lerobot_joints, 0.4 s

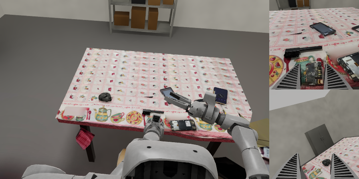R joints -33 -29 -8 -67 41 -17 68, 614 -96 249, 44 90 2, 81 -39 -44, 81. L joints 46 -6 31 -87 -11 35 26, 617 -52 26, 81 -13 -58, -17 -99 -1, 59. Camera -114 45 988, 71 4 -70, 9 -100 4
{"right_j1.pos": -32.7, "right_j2.pos": -29.3, "right_j3.pos": -7.7, "right_j4.pos": -67.1, "right_j5.pos": 41.1, "right_j6.pos": -17.4, "right_j7.pos": 67.6, "right_grip.pos": 68, "left_j1.pos": 46.2, "left_j2.pos": -5.7, "left_j3.pos": 31.3, "left_j4.pos": -86.6, "left_j5.pos": -11.4, "left_j6.pos": 35.1, "left_j7.pos": 26.4, "left_grip.pos": 49}

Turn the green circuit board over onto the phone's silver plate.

{"right_j1.pos": -32.7, "right_j2.pos": -29.3, "right_j3.pos": -7.7, "right_j4.pos": -67.1, "right_j5.pos": 41.1, "right_j6.pos": -17.4, "right_j7.pos": 67.6, "right_grip.pos": 68, "left_j1.pos": 45.2, "left_j2.pos": -4.4, "left_j3.pos": 32.7, "left_j4.pos": -85.1, "left_j5.pos": -13.9, "left_j6.pos": 33.5, "left_j7.pos": 27.3, "left_grip.pos": 50}
